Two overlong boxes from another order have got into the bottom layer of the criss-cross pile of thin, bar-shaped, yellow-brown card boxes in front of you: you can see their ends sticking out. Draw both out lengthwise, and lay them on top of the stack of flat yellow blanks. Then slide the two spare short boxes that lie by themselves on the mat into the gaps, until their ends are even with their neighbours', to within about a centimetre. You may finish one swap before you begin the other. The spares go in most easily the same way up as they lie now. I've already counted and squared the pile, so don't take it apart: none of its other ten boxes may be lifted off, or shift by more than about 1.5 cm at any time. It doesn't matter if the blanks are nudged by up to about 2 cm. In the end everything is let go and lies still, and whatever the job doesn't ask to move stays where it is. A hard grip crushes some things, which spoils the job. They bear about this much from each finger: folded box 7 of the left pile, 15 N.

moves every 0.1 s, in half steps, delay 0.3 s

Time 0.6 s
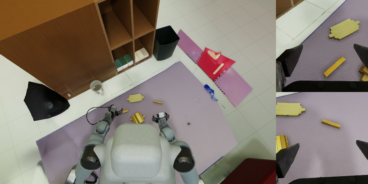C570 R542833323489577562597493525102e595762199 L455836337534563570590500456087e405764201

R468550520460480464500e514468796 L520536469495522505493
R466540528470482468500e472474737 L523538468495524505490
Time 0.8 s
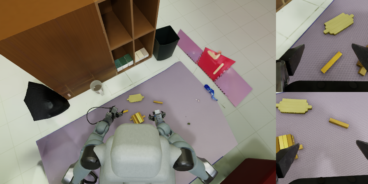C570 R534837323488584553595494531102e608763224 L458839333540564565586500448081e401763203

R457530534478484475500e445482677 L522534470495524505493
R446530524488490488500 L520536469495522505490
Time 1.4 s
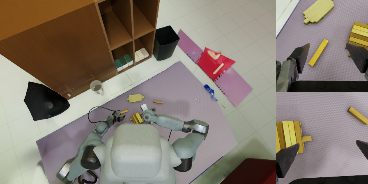C570 R519849326502596529588485545102e600761275 L465850324551569551570500429064e394760209

R446534494495498495500 L522534472495522503493
R470522496e466494536 L512522482498514502500
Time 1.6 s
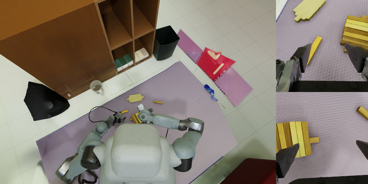C570 R513853326502596526588486546102e594763279 L467853321554571545564500423058e393760212

R475520493e472484541 L507518487497512504493
R473518501498498498500 L512522482497514504494
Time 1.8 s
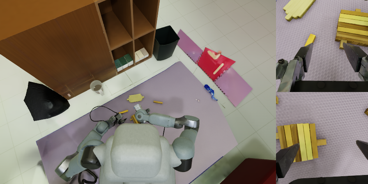C570 R507856325503597525587485547102e589763283 L470857318557572539557499418052e392761214

R464520495 L511522484498514502500
R480514498498498498500e473486533 L507516487498508502500
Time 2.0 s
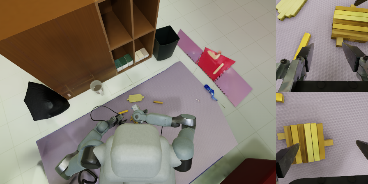C570 R506858324504597524587485546102e585763286 L471858316558573536554499416050e391761216

R484512497e476476542 L503512493500506502494
R485508505500498498500 L506510491500506502495
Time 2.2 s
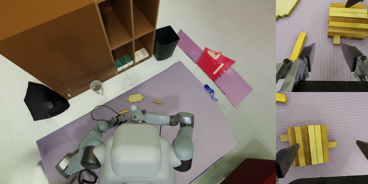C570 R501860324504597523587485548102e582763289 L473860314559573533550499413046e391761218

R485508501 L504510491498506502500
R488508500498500500500e478480530 L503508493498506502500
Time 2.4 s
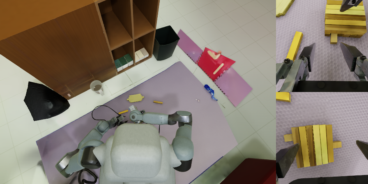C570 R500862323505597522587485548102e580762291 L473861314559574532548499412044e391761219

R488510498e476474538 L501508494
R491506506 L503508494500504502500
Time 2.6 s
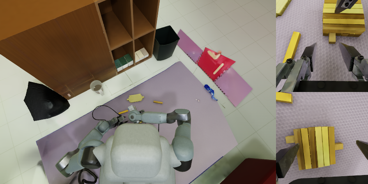C570 R498862323505597522586485548102e578760294 L474862313560574530546499411041e391762219

R490508500498498498500 L505508493498506502500
R490504498e479484522 L505506497
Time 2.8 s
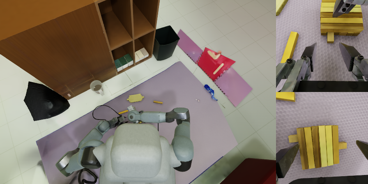C570 R497863323504598521586486548102e576759296 L474863312560575529545499411041e391762220

R496502501e488484520
R500498508
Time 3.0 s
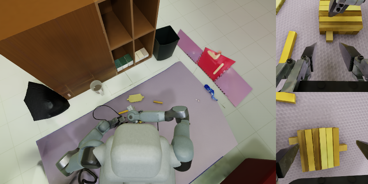C570 R496864323505598521586485549102e574757299 L475864311560575527543498410041e391762221

hold
hold
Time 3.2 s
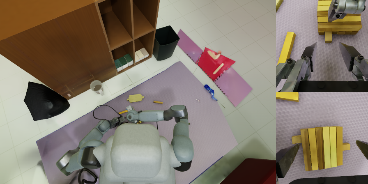C570 R495864322505598520586485549102e573756300 L474864311560575527543498410041e391762221

hold
hold
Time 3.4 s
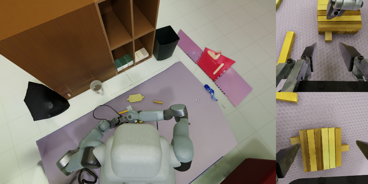C570 R495864323505598521586485549102e573756300 L474864311560575526542498409041e391762221

R497514495 L508516502500500498495
R492530490 L516532503500500498495
R494534487 L518540501500500500494
R498532487 L519538506500500502494
R501528494e485502503 L518530510500498502494
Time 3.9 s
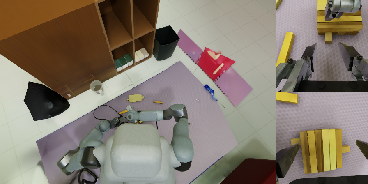C570 R494867322505598521586485549102e571757300 L476867312561575527542498409037e393764222

R501528496e487500504 L518522512500498500494
R506520503 L518520512500500500494
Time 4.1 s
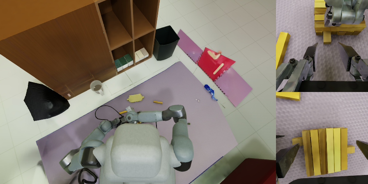C570 R494870322505598521586485549102e570758299 L478871312561575526542498409034e396766223

R511514506 L518518512500500500495
R508508502 L513510509500500500494
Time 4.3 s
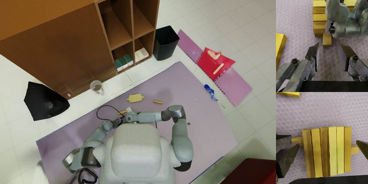C570 R494873321505598520586485549102e569758300 L481873313560575527543498410030e398768224

R506504499 L502504502500500500494
R502502498 L498502502500500500494
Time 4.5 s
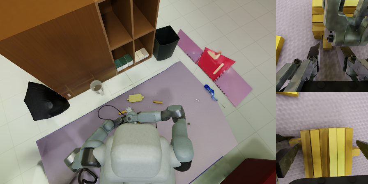C570 R494874322505598521586485549102e569758300 L483875314561575527542498409026e400770225

R502502498 L498500500500500500494
L498500500500500500494
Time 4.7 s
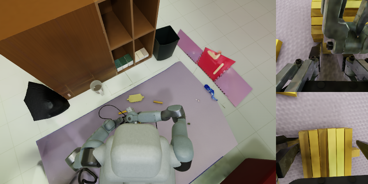C570 R495874322505598521586485549102e569758300 L483875315561575527542498409023e400770226

L500500500500500500494
L500500500500500500494
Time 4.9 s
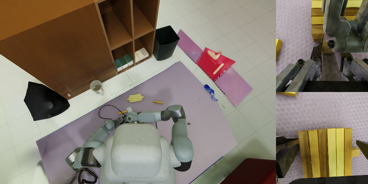C570 R495874322505598521586485549102e569758300 L483875315561575527542498409019e400770226

L500500500500500500495
L500500500500500500495
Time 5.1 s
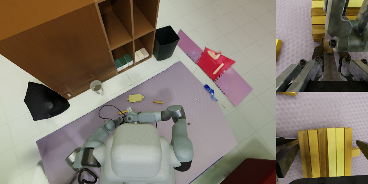C570 R495874322505598521586485549102e569758300 L483875315561575527542498409017e400770226

L478500496500500500507
L459500490
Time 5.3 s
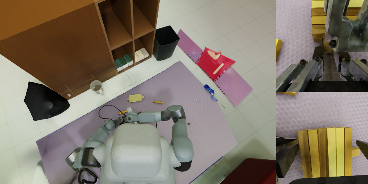C570 R495874322505598521586485549102e569758299 L483875315561575527542498409016e400770226

L444502483
L447500480
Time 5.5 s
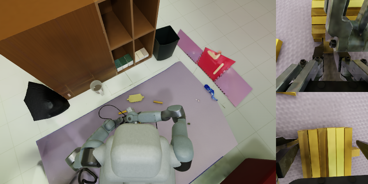C570 R495874322505598521586485549102e569758299 L482875314561575527542498409016e399770226

L444500473
L439500470
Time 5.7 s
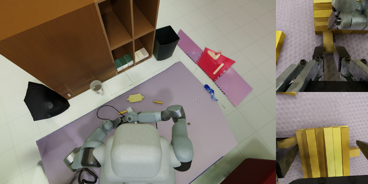C570 R495874321505598521586485549102e569758299 L477875313561575527542498409016e397768225

L437500467
L437500467
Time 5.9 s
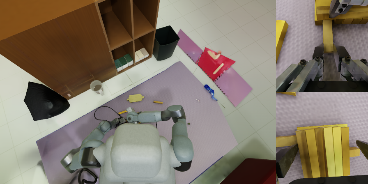C570 R495874322505598521586485549102e569758299 L471875310561575527542498409016e394765223

R494488497 L443488471
R491476494 L446478475
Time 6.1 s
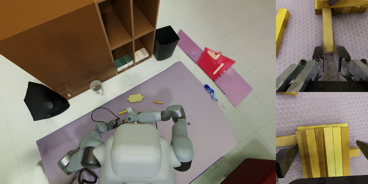C570 R495874322505598521586485549102e569758299 L465875307561575527542498409016e391762221

R491454496 L463456493
R496438501 L475440505
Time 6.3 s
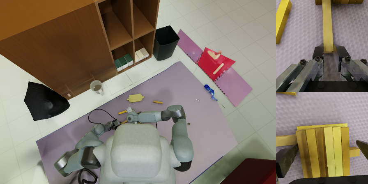C570 R495874321506598521586485549102e569758300 L458875304561575526542498409016e387758219

R503454507501486506495 L479448533502504500500
R505478505502472513495e544454525 L476466550502510500500
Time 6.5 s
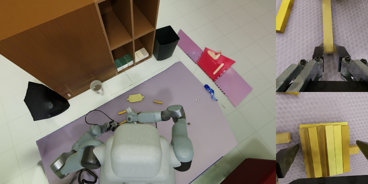C570 R495870320506598520586485549102e570757300 L454871302560575526542497409016e384754218

R522494504502468513494e550448526 L473480568502512500500
R522496504500466512494 L467492573502510500500
